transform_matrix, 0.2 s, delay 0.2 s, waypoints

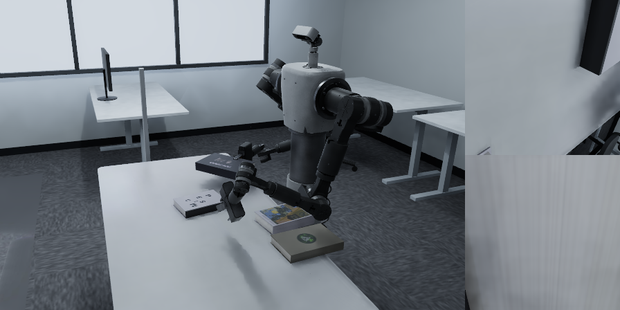R 240 -319 107, 76 65 -1, -2 1 -100, 44. L 464 171 109, -6 -74 -67, 14 -67 73, 80. Camera 985 1678 929, -32 -88 -34, -94 34 0
right matrix: 0.647 -0.023 0.762 0.240 -0.762 0.005 0.648 -0.319 -0.019 -1.000 -0.014 0.107; gripper: 0.044
left matrix: 0.988 0.144 -0.060 0.464 0.052 -0.669 -0.741 0.171 -0.146 0.729 -0.669 0.109; gripper: 0.080

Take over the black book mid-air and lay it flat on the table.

right matrix: 0.749 -0.007 0.662 0.322 -0.662 0.008 0.749 -0.250 -0.010 -1.000 0.002 0.125; gripper: 0.000
left matrix: 0.996 0.063 0.058 0.544 0.071 -0.229 -0.971 0.149 -0.048 0.971 -0.233 0.145
